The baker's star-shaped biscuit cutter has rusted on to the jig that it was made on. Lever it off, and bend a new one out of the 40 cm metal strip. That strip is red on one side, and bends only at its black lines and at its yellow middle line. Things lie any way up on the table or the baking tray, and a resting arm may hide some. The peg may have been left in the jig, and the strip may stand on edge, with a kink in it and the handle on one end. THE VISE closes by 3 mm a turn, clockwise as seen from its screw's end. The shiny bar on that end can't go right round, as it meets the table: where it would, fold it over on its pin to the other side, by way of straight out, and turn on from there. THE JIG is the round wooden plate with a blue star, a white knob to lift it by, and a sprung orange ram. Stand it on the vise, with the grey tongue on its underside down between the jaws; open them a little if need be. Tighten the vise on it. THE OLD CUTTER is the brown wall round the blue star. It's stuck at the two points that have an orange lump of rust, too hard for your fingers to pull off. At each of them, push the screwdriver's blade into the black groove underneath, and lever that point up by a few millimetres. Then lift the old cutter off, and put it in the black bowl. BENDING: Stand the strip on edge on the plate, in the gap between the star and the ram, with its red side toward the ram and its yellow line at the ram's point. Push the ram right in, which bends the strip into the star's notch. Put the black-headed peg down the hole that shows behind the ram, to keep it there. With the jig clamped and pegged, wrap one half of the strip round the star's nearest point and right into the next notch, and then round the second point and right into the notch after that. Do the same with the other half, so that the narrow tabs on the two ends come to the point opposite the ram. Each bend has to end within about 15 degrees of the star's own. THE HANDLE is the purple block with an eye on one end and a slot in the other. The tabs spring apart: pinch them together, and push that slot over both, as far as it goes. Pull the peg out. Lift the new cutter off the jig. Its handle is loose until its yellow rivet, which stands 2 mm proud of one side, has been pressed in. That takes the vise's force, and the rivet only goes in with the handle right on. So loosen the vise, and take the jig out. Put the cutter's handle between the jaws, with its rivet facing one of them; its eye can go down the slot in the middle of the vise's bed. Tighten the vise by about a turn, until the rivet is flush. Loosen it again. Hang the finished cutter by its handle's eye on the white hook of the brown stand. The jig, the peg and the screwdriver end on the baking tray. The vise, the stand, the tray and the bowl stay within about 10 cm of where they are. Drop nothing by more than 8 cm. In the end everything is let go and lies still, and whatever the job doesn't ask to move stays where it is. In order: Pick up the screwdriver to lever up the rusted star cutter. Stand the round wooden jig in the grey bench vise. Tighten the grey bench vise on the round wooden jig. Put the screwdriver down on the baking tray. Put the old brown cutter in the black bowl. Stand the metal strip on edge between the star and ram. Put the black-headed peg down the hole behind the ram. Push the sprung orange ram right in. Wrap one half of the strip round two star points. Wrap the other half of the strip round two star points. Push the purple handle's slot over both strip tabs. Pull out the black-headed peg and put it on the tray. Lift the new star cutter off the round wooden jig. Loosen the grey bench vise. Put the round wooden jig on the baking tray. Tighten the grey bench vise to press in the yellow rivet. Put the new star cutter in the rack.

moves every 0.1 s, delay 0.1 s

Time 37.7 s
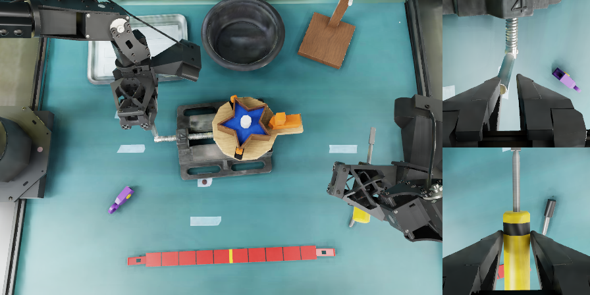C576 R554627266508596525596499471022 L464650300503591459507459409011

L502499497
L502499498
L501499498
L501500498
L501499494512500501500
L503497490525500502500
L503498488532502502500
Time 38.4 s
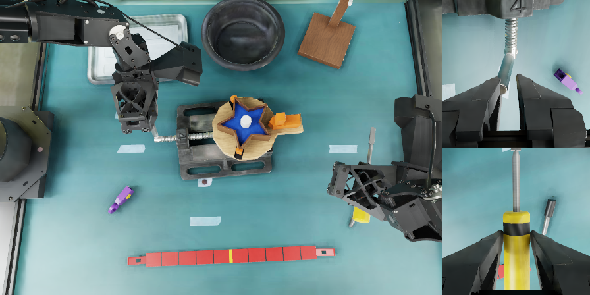C576 R554627266508596525596499471022 L464649299502594467508467406011

L502499487534503502500
L502500487534503502500
L503502487534503502500
L503504487534503502500
L504505490535504503500
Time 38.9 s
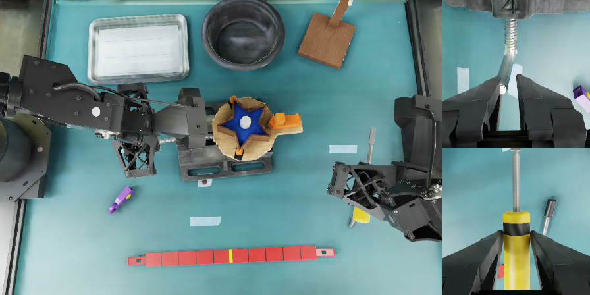C576 R554627266508596525596499471022 L464649293499598518509518402011

L505507492536503504500
L506508492536503505500
L507512487524503503514
L507516483512503502512
L507518482493501499521
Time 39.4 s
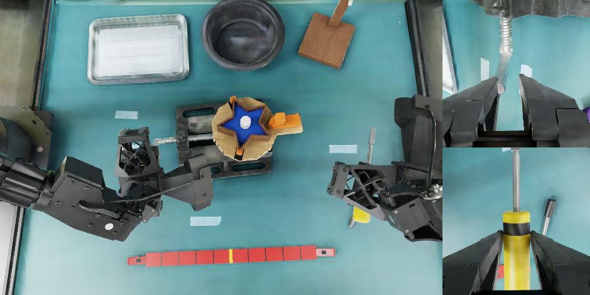C576 R554627266508596525596499471022 L464651287496581558505558419019

L507519481478500498514
L506517486472500497510
L505514494472499496500
L504511499480499496500
L504509503487498497500
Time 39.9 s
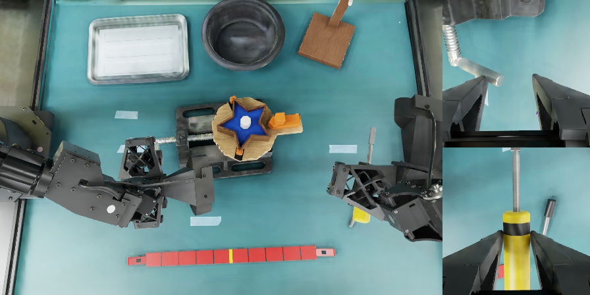C576 R554627266508596525596499471022 L465657279498595531504531405040

L503507505494499499500
L502506507
L501505509
L501505509
L501505509
